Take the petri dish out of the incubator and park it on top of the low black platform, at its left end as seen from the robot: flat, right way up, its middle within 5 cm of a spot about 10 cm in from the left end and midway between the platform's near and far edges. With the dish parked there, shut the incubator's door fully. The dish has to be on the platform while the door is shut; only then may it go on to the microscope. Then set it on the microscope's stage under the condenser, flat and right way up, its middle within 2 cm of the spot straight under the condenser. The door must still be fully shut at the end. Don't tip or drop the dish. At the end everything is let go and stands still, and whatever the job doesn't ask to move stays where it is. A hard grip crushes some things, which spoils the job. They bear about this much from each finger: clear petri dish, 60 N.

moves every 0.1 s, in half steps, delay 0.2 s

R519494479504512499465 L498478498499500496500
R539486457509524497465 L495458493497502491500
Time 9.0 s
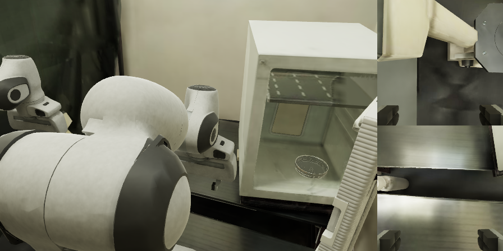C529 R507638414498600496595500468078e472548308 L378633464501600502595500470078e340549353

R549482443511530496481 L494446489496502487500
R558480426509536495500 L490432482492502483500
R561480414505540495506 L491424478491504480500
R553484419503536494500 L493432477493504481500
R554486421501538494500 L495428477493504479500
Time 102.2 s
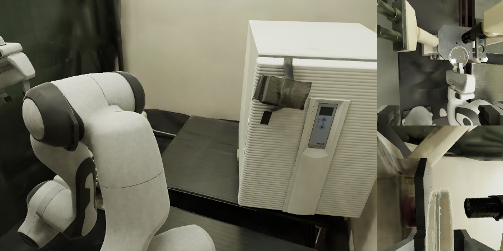C529 R422657453537499593499400500023e455555373 L373590457532594489588466468078e332553347

R510512501
R508510499
R505506497
R501504496
R501504496
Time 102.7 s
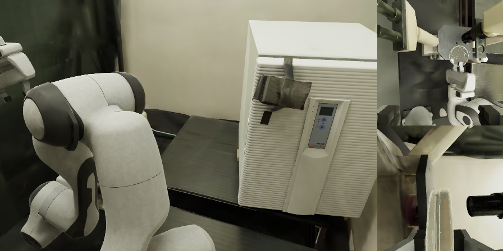C529 R423658454537499593500400499023e454555374 L373590457532594489588466468078e332553347

R501504496
R501504496
R501504496
R501504496
R501504496
R501504496
R501504496
R501504496
R501504494498500502522
R501502494498500502522
R501496494500500500514
R498486498
R498484500
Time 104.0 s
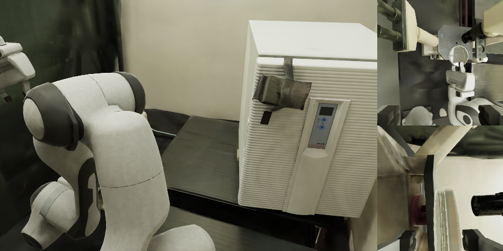C529 R424661453536502593502400502046e454555373 L373590457532594489588466468078e332553347

R496484499
R492482487500502498500
R487480476
R487480468498502500500
R491482464
R494474459483502504500
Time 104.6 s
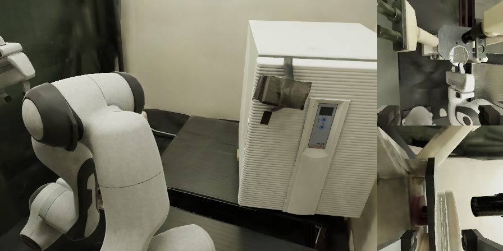C529 R422660451535502594502400502045e455554372 L373590457532594489588466468078e332553347

R497466455470500510500
R499462465475500506500
R506458477484502502500
R512468486492504497500
R513486492495504495500
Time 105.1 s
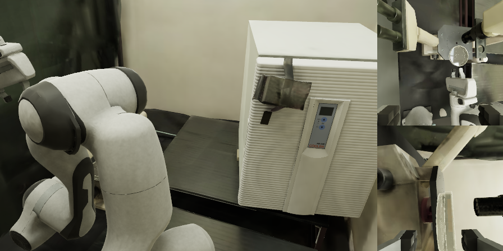C529 R419658446532515593508401513045e457550366 L373590457532594489588466468078e332553347

R511496496495504495500
R509498497495506495500
R506496499497504495500
R502494500
R498492502
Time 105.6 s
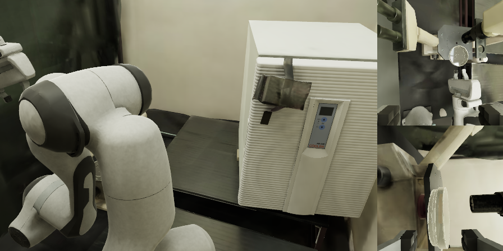C529 R421657444534516593506401515045e460548362 L373590457532594489588466468078e332553347

R498492502
R498494502
R498496502
hold
hold
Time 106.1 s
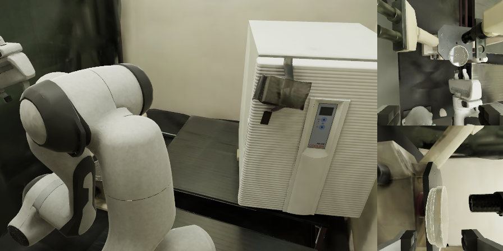C529 R421656445534516593506401515045e460548362 L373590457532594489588466468078e332553347

hold
R498502502500500500495
R498502502500500500495
R498502502500500500493
R498502502500500500493
R498502500500500500495
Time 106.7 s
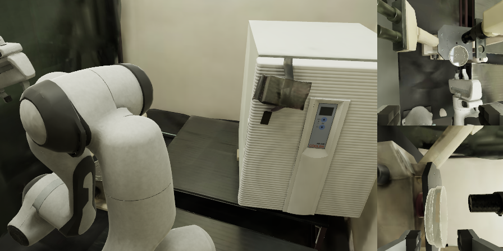C529 R421656445534516593506401515031e460548362 L373590457532594489588466468078e332553347

R500502500500500500493
R500502500500500500493
R500502500500500500493
R500502500500500500494
R500502500500500500493
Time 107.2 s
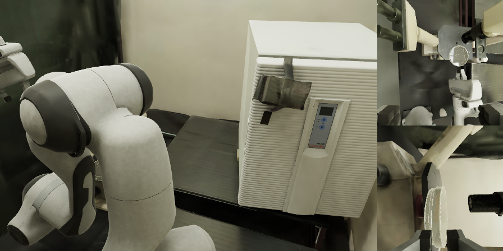C529 R421655445534516593506401515012e460548362 L373590457532594489588466468078e332553347

R500502500500500500496
R500502500500500500495
hold
hold
hold
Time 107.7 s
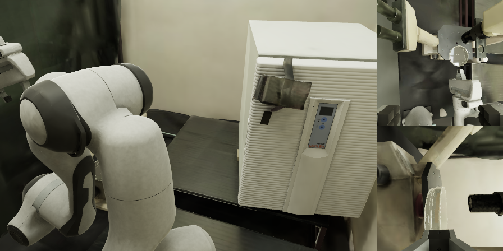C529 R421655445534516593506401515000e460548362 L373590457532594489588466468078e332553347

hold
R504502517
R507502531
R516502553
R522504570
R523506578
R521510574
R517510565
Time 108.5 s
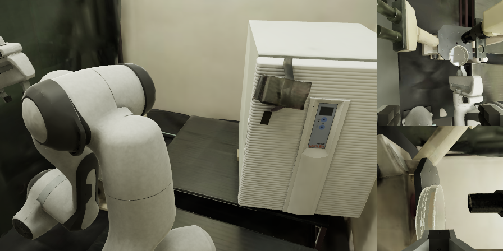C529 R424654451536516592507401514000e461548363 L373590457532594489588466468078e332553347

R507510546
R505510537
R501508533
R503508533
R505506535
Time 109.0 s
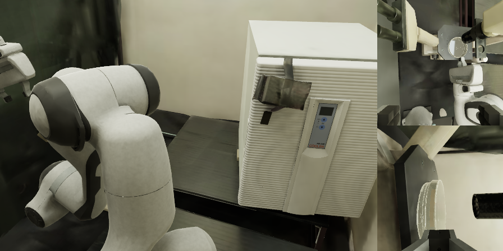C529 R427655458537516592507401514000e462550367 L373590457532594489588466468078e332553347

R505506535
R505506533
R505508533
R502508527
R501508522
